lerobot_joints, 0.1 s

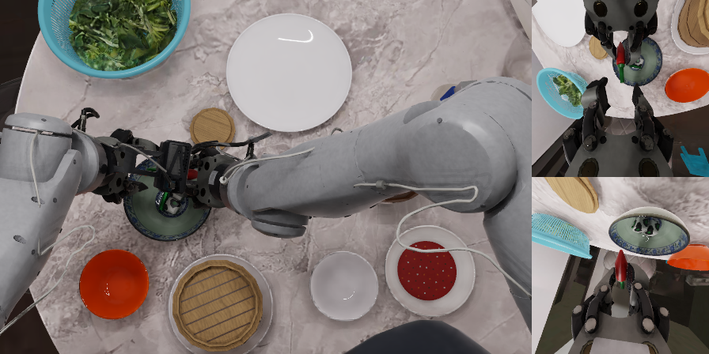R joints 26 -91 -63 -92 -148 -20 8, 496 24 128, 55 41 -73, -78 57 -26, 19. L joints -22 -73 43 -66 61 -46 20, 514 77 195, 2 -38 -92, -78 57 -25, 40. Camera 225 19 1153, 20 -10 -98, -46 -89 0
{"right_j1.pos": 26.1, "right_j2.pos": -90.6, "right_j3.pos": -62.5, "right_j4.pos": -92.2, "right_j5.pos": -147.7, "right_j6.pos": -19.6, "right_j7.pos": 8.3, "right_grip.pos": 16, "left_j1.pos": -22.4, "left_j2.pos": -72.6, "left_j3.pos": 43.2, "left_j4.pos": -65.9, "left_j5.pos": 60.5, "left_j6.pos": -45.7, "left_j7.pos": 19.5, "left_grip.pos": 33}

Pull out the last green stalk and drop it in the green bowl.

{"right_j1.pos": 26.1, "right_j2.pos": -90.6, "right_j3.pos": -62.5, "right_j4.pos": -92.2, "right_j5.pos": -147.8, "right_j6.pos": -19.6, "right_j7.pos": 8.3, "right_grip.pos": 4, "left_j1.pos": -20.6, "left_j2.pos": -73.0, "left_j3.pos": 42.7, "left_j4.pos": -68.5, "left_j5.pos": 55.7, "left_j6.pos": -41.8, "left_j7.pos": 11.0, "left_grip.pos": 33}
